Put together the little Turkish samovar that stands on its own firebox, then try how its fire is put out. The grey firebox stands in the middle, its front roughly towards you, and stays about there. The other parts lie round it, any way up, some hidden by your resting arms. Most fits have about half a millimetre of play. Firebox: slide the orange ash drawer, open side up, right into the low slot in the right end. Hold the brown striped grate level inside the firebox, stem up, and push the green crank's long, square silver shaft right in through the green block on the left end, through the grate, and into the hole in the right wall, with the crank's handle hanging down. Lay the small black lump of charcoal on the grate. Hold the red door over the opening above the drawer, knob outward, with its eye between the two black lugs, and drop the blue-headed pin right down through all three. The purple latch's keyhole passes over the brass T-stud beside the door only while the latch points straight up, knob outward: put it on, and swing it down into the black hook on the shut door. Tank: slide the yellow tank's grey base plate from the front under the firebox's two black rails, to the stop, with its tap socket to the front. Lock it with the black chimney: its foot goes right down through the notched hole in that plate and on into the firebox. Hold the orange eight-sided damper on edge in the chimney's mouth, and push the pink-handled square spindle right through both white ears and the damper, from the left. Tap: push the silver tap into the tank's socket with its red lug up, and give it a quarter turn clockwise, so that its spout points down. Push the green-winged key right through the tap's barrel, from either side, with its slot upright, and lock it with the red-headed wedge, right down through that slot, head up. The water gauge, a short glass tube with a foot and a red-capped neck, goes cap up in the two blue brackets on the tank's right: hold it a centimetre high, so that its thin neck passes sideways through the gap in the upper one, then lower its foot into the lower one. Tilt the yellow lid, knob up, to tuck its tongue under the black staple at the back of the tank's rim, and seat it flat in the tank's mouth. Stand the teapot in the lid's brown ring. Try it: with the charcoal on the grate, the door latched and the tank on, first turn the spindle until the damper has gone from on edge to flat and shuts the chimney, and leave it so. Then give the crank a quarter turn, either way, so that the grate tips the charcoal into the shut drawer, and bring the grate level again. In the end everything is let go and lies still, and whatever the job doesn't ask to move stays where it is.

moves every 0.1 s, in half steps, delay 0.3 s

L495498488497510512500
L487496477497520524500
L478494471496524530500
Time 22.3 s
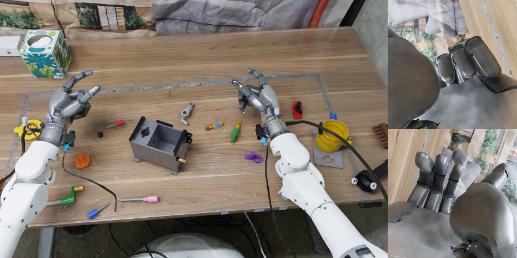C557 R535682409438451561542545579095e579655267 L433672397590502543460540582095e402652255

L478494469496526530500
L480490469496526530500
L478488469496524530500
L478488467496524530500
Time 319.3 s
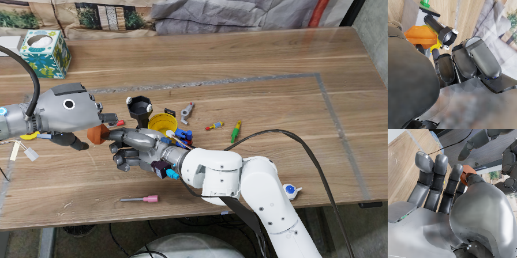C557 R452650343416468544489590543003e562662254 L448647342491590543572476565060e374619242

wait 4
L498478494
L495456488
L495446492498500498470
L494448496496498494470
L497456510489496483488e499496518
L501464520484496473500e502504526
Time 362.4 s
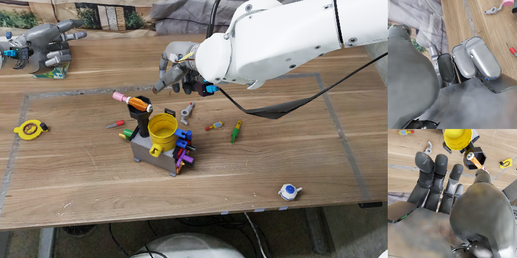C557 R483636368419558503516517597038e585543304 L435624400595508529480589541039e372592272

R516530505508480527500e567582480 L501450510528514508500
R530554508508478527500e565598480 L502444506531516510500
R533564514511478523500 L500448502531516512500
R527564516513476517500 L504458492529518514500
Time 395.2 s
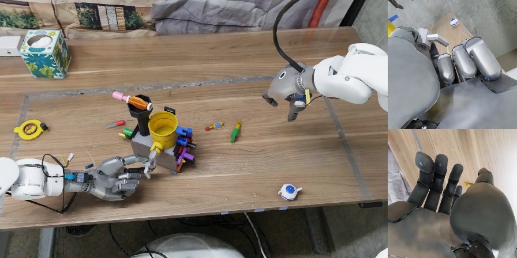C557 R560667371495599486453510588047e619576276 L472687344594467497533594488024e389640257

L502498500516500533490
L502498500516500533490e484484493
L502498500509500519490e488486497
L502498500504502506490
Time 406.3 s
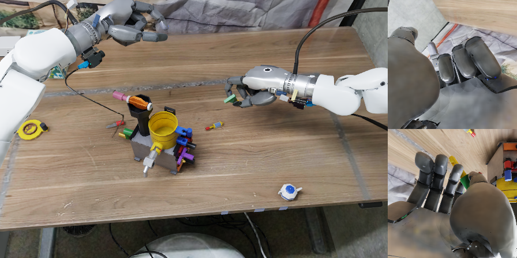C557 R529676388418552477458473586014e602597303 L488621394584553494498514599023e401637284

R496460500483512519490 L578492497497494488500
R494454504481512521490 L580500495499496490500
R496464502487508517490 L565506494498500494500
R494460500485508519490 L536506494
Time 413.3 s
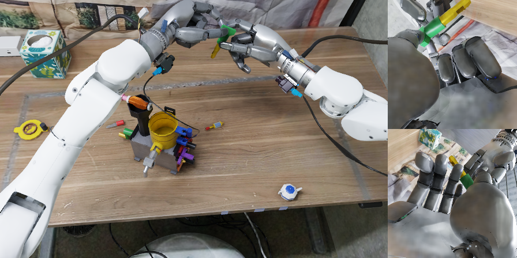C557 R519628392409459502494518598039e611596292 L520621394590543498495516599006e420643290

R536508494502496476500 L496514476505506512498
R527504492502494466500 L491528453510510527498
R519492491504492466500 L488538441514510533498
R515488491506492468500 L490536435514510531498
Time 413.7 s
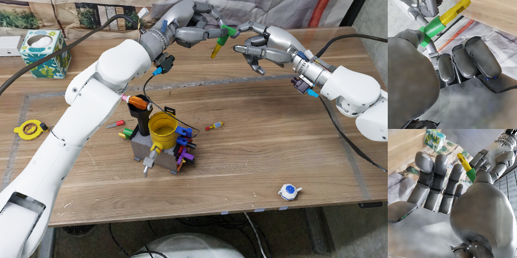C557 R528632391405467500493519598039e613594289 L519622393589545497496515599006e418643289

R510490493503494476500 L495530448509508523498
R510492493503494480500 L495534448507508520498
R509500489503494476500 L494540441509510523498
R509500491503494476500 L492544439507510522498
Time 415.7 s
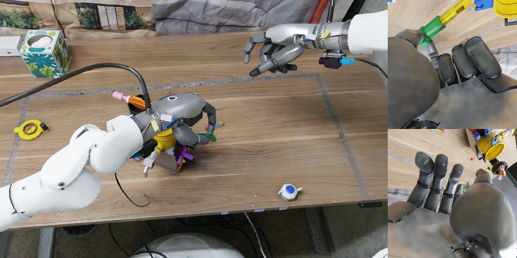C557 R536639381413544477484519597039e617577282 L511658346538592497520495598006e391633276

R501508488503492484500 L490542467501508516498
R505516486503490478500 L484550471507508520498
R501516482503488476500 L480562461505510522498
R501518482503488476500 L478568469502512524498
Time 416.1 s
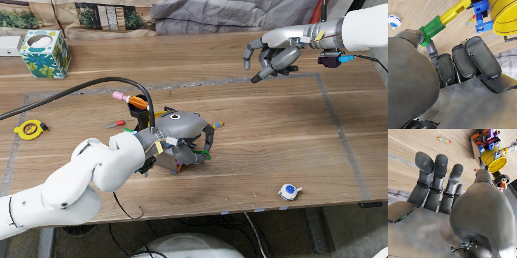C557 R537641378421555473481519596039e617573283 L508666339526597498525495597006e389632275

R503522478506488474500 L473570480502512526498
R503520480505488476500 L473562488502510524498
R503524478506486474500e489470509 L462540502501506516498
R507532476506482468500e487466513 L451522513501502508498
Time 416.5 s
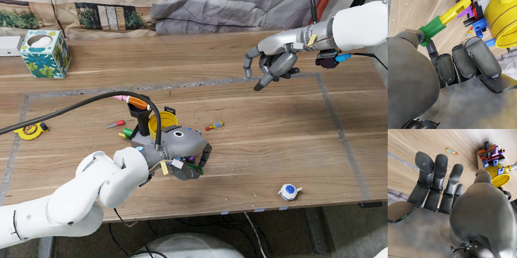C557 R538646375436570469476520595039e616570284 L504679333508600502534496594006e387631274

R514538475508480464500 L463510518
R516540475510480467500 L485502509
R520542475512480469500
R525544478512480469500
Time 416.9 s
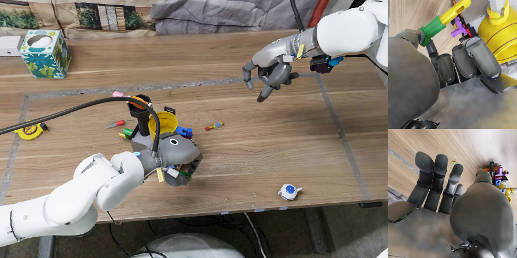C557 R541653371456584467470521593039e614566285 L497685334501600502536497593006e385629273

R537544484514480471500
R541542491515480477500
R529528492511488487500
R524518496508494493500e505494488
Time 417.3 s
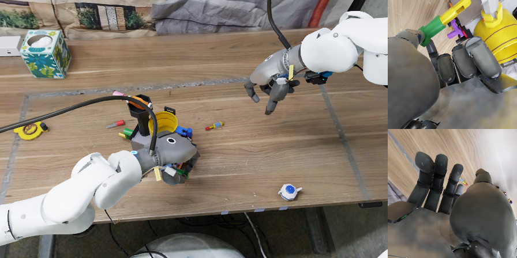C557 R547661368481594472461519590039e614564285 L497685334501600503536497593006e385628273

R526510506510494495500e505492486
R530508508508494495500
R524508505506496496500
R520506507506498498500
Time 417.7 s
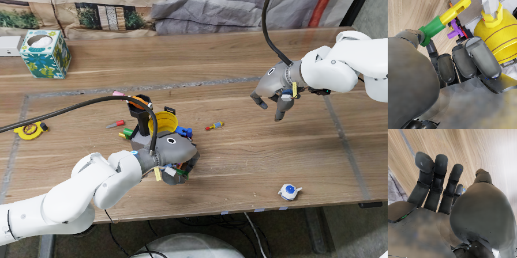C557 R553665369490597479456515589039e615565283 L497685334501600502537497593006e385628273

R516504505506498498500
R516504505
R514504503504498498500
R514502505506498498500
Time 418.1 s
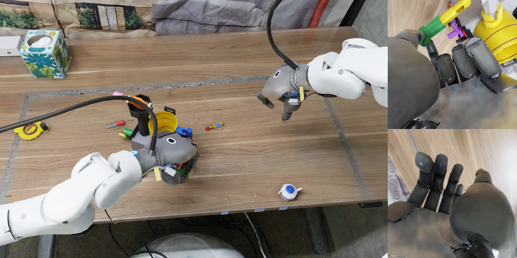C557 R557667370494598483454512588039e616566281 L497685334501600502536497593006e385628273

R510502503
hold
hold
hold
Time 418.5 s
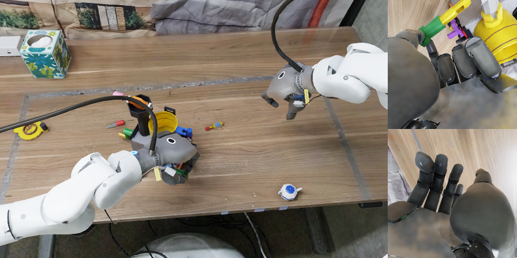C557 R560667371495599486453510588039e617567279 L497685334501600502536497593006e385628273

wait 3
L496500502
L494502502
L492502503502500498498
L492502503
L490502503
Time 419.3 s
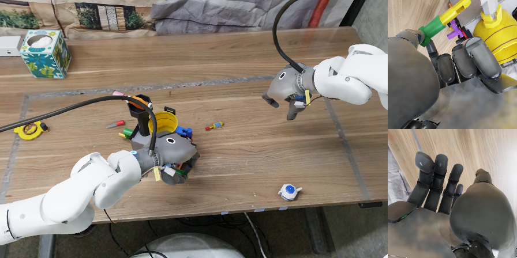C557 R560667370494599486453510588039e617567279 L496685335501600503537497593006e384628272

L490500505
L490500505
L488502507
L488502507
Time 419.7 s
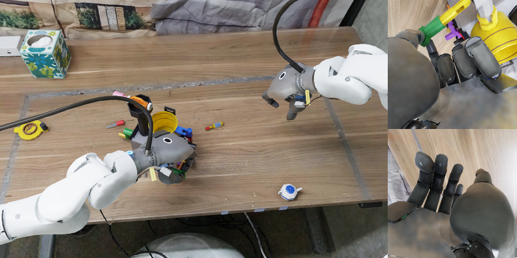C557 R560667370494599486453510588039e617567279 L494685335502600503537496593006e383627271

L486502507
L490500505
L494500504
hold
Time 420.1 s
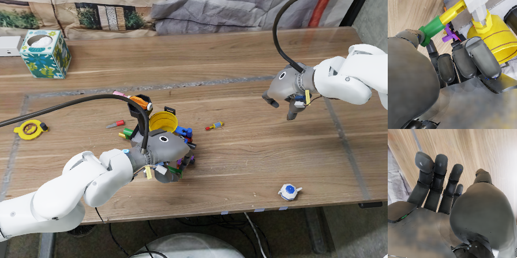C557 R560667370494599486453510588039e617567279 L492685336502600503537496593006e382625271

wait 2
L494502504502500500498
L488502505
L484502505502500500498
L484500507504502500498
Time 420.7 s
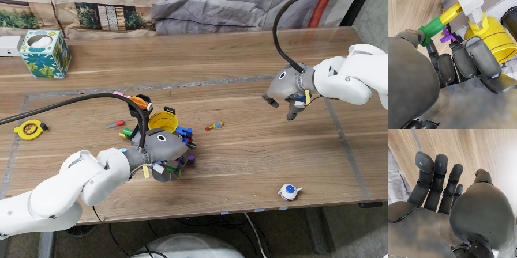C557 R560667370494599486453510588039e617567279 L491685337502600504537496593006e381624270

L484502505
L482502505
L484500507502500500498
L484500507504500500498
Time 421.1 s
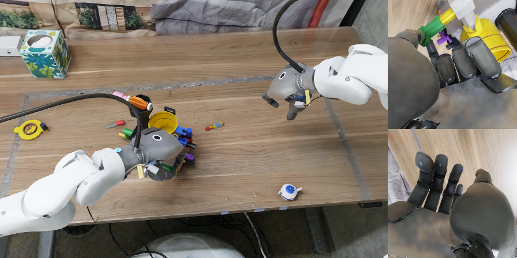C557 R560667370494599486453510588039e617567279 L488685338502600506538494592006e379622268

L488502503
L488502503
L488500505502502500498
L490500505
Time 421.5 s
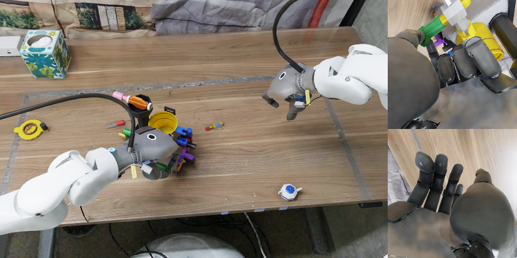C557 R560667370494599486453510588039e617567279 L485685339502600508538492592006e378620266

L494500504
hold
hold
hold
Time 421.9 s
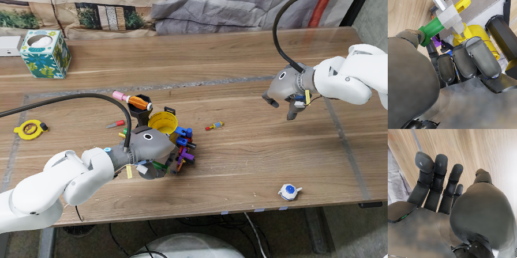C557 R560667370494599486453510588039e617567279 L484685339502600508539492592006e377619266

L498500502500500500529
L498500502500500500529
L500500502500500500519
hold
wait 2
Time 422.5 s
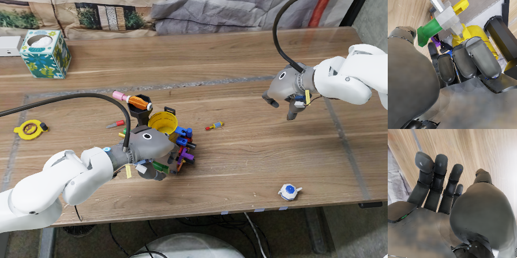C557 R560667370494599486453510588039e617567279 L483685339502600508539492592029e377619265

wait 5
L494478500
L488456499
L490432505502496498500
L498424508500494496500
L507408516497488486500
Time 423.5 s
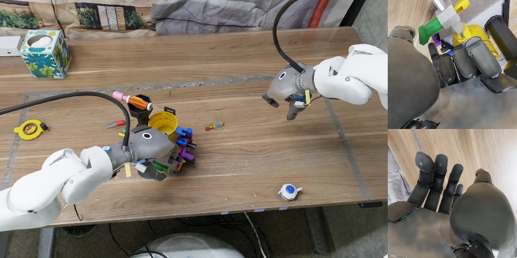C557 R560667370494599486453510588039e617567279 L483682339502600507539493592029e376617266

L512394529493480478500
L497390548494476476500
L484396557494474476500
L455412573493472478500e491478487
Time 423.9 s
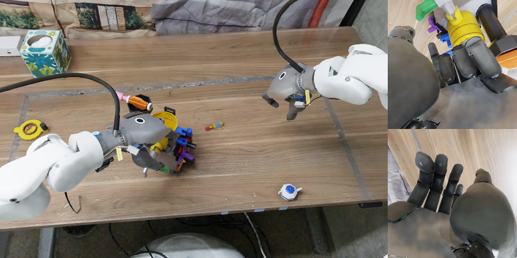C557 R560667370494599486453510588039e617567279 L484666341511599502529495595029e374611266

L437424582493472478500e491482479
L429452578495476484500
L434472568499480490500
L440486556497484490500
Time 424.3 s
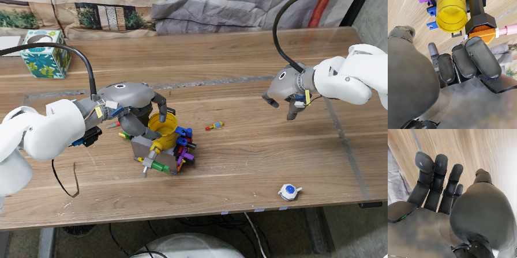C557 R560667370494599486453510588039e617567279 L478648352529596497512499599029e373607265

L460494536498490494500
L456502535498490496500e503518490
L451508539497488492500e505526490
L441510552495484490500
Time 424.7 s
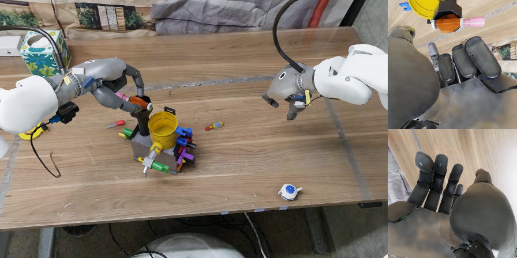C557 R560667370494599486453510588039e617567279 L468644363536593500501500600029e372605263

L458508533496490496500
L460514532498490496500
L456522537498490494500e508530497
L443530547496488494500e510538499
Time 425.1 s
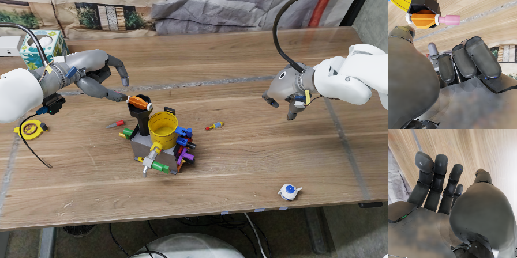C557 R560667370494599486453510588039e617567279 L459645371541591500493503600029e372609262

L462522528496492496500
L462526528498490498500
L460536532500490496500
L450550537498488496500
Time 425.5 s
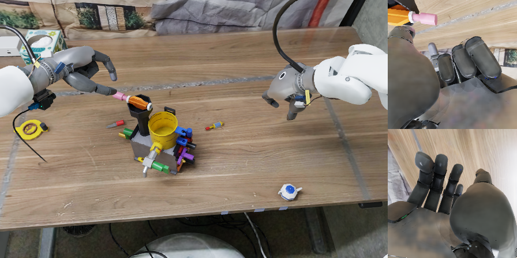C557 R560667370494599486453510588039e617567279 L450649378544590501487505599029e374613262

L465538522498492498500e512530499
L471542520498494498500e514534499
L470550524500492496500
L460564530500488496500
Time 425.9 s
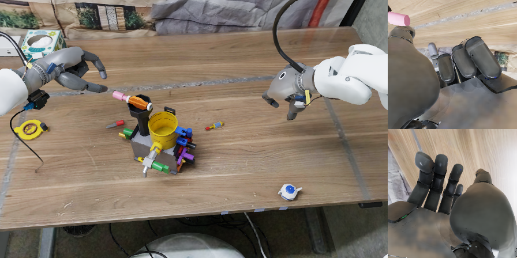C557 R560667370494599486453510588039e617567279 L443655384545589504481505598029e375616262

L473548516498492498500
L479552511498494500500
L481560515500494500500
L479576515500492498500
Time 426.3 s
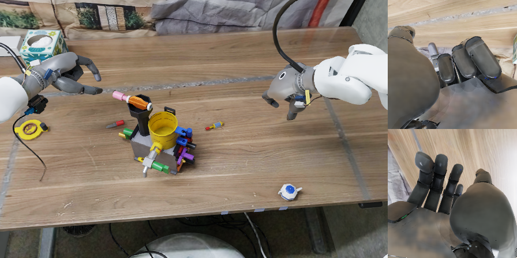C557 R560667370494599486453510588039e617567279 L437664389548588507476505597029e378622263

L486556507
L490558501498496500500
L490566505502494500500
L492582503500492500500
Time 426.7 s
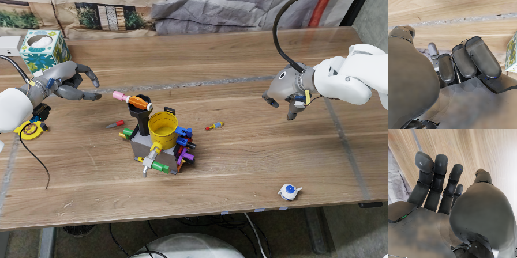C557 R560667370494599486453510588039e617567279 L434675392548587510472504596029e381627263

L494560498
L500558496500496500500
L502564498
L507578490500496500500
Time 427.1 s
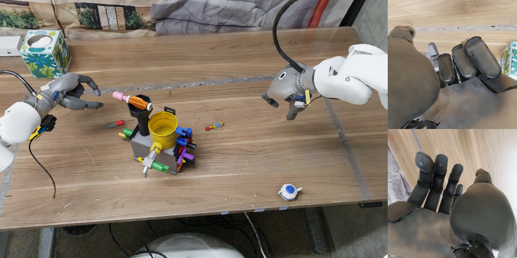C557 R560667370494599486453510588039e617567279 L433686393548587513468504595029e384632264

L502562492
L506548494
L508538499
L508532499500498500500
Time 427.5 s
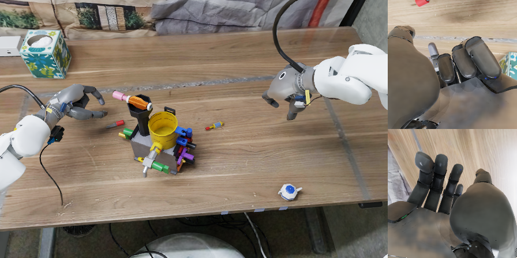C557 R560667370494599486453510588039e617567279 L433697394547587516466501594029e387636264

L506524500
L506522500
L506522498
L504516500
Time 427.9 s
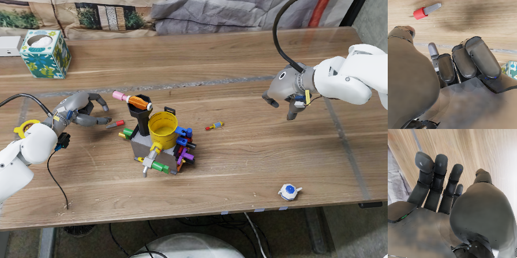C557 R560667370494599486453510588039e617567279 L435703394547587517465501594029e390638265

L502514500
L504516500
L502512500
L502506500
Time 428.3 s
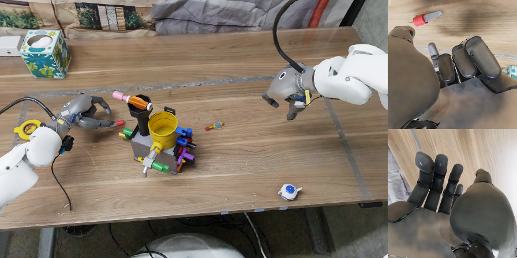C557 R560667370494599486453510588039e617567279 L436706394547587516465501594029e391640266

hold
hold
hold
hold
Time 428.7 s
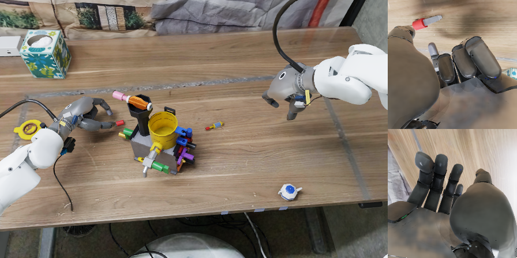C557 R560667370494599486453510588039e617567279 L436708394547587516465501594029e392640267

L506494502497500516500
L512486505492502530500
L524468507490506533500
L525464510490506533500
L526466508492506534500
L528468508490506533500
L524478505490504533500
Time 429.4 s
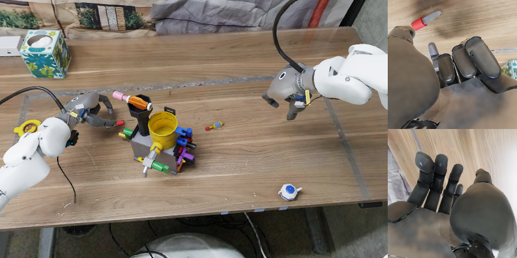C557 R560667370494599486453510588039e617567279 L438705395526596509466500594029e391637270

L524484507490506531500
L520502501493504520500
L512512501497502510500
L502520496498500506500
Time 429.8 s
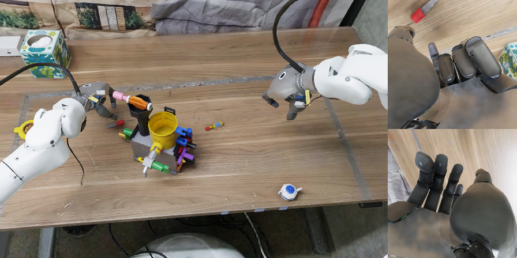C557 R560667370494599486453510588039e617567279 L441701396502600501469500595029e393634278

L500520496
L506526492496502504500
L507532488494502504500
L509536483492502503500
